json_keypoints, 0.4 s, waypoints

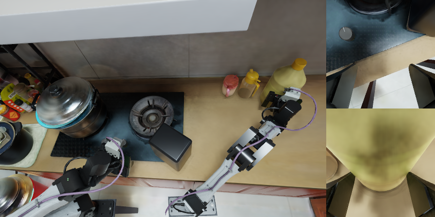R 469 -726 83, 88 -43 -22, -45 -89 -4, 87. L 190 55 159, 67 -36 -65, -46 -89 2, 87. Camera -22 -211 915, 51 9 -85, -3 -99 -12
{"right": {"points": [363.4, -674.2, 109.3, 492.5, -677.7, 85.1, 444.8, -773.4, 81.1]}, "left": {"points": [109.7, 97.3, 237.0, 165.7, 7.0, 159.7, 214.6, 102.2, 158.1]}}

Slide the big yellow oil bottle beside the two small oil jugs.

{"right": {"points": [401.1, -687.1, 103.4, 529.4, -675.3, 77.4, 493.1, -775.9, 73.0]}, "left": {"points": [96.0, 45.8, 196.6, 159.2, -55.8, 142.4, 213.5, 36.3, 138.6]}}
